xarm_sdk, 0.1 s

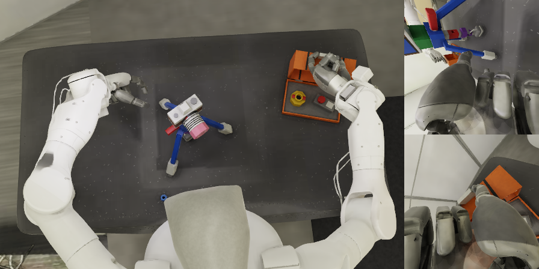R 630 -419 164, 91 -30 -28, -31 -95 -2, 49, tips -52 -69 198, -50 -126 197, -23 -77 97, -4 -81 91, 15 -88 82. L 549 160 146, -41 -58 -70, 81 11 -57, 59, tips -50 65 200, -50 135 199, -21 75 100, -1 76 94, 18 83 84. Camera 75 26 1538, 24 -2 -97, -10 -100 0
right.set_servo_cartesian([629.8, -418.6, 164.1, -176.4, -74.0, -21.7])
right.set_gripper_position(437)
right.move_thumb(-51.8, -68.7, 198.2)
right.move_index(-49.6, -126.5, 197.4)
right.move_middle(-23.1, -77.5, 96.9)
right.move_ring(-3.6, -80.6, 90.8)
right.move_little(15.4, -87.6, 81.9)
left.set_servo_cartesian([549.3, 159.8, 146.1, -141.0, 25.2, 116.7])
left.set_gripper_position(503)
left.move_thumb(-50.0, 65.1, 199.9)
left.move_index(-49.6, 135.5, 199.5)
left.move_middle(-20.6, 75.3, 100.4)
left.move_ring(-1.0, 76.0, 94.3)
left.move_little(18.2, 82.8, 84.4)

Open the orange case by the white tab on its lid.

right.set_servo_cartesian([629.9, -418.6, 164.1, -176.4, -74.0, -21.7])
right.set_gripper_position(401)
right.move_thumb(-52.0, -68.2, 198.2)
right.move_index(-49.8, -127.0, 197.4)
left.set_servo_cartesian([549.3, 159.9, 146.0, -141.0, 25.1, 116.7])
left.set_gripper_position(498)
left.move_index(-49.7, 135.7, 199.5)
